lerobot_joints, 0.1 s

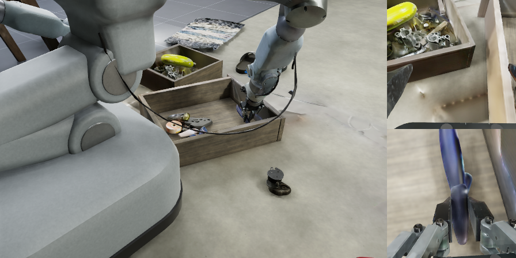R joints 3 62 -94 66 75 -18 -6, 486 -118 39, 19 29 -94, 84 -55 0, 19. L joints 119 -60 -47 -114 -25 6 15, 302 325 224, 79 -22 -57, -26 -97 1, 101. Camera -429 -732 775, 57 58 -59, 71 -70 0
{"right_j1.pos": 3.5, "right_j2.pos": 61.6, "right_j3.pos": -94.5, "right_j4.pos": 66.5, "right_j5.pos": 74.6, "right_j6.pos": -18.5, "right_j7.pos": -5.8, "right_grip.pos": 19, "left_j1.pos": 118.6, "left_j2.pos": -60.3, "left_j3.pos": -47.2, "left_j4.pos": -114.5, "left_j5.pos": -25.4, "left_j6.pos": 6.2, "left_j7.pos": 15.1, "left_grip.pos": 100}

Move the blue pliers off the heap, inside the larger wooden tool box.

{"right_j1.pos": 2.7, "right_j2.pos": 62.1, "right_j3.pos": -94.7, "right_j4.pos": 65.4, "right_j5.pos": 74.4, "right_j6.pos": -18.0, "right_j7.pos": -6.1, "right_grip.pos": 0, "left_j1.pos": 118.6, "left_j2.pos": -60.3, "left_j3.pos": -47.2, "left_j4.pos": -114.5, "left_j5.pos": -25.4, "left_j6.pos": 6.2, "left_j7.pos": 15.1, "left_grip.pos": 100}
